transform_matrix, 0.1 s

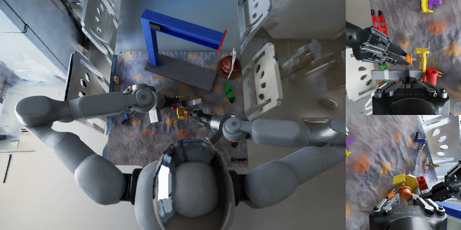R 354 -34 155, 47 59 -66, 40 53 75, 27. L 387 -5 190, 25 -55 -79, 0 82 -57, 10. Camera -8 28 1217, 31 1 -95, 2 -100 -1
right matrix: -0.790 0.397 0.467 0.354 0.613 0.529 0.587 -0.034 -0.014 0.750 -0.662 0.155; gripper: 0.027
left matrix: -0.967 0.002 0.254 0.387 -0.144 0.819 -0.555 -0.005 -0.209 -0.573 -0.792 0.190; gripper: 0.010

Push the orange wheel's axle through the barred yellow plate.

right matrix: -0.789 0.399 0.467 0.355 0.615 0.529 0.585 -0.032 -0.014 0.749 -0.663 0.152; gripper: 0.000
left matrix: -0.967 0.002 0.255 0.387 -0.144 0.819 -0.555 -0.005 -0.210 -0.573 -0.792 0.190; gripper: 0.000
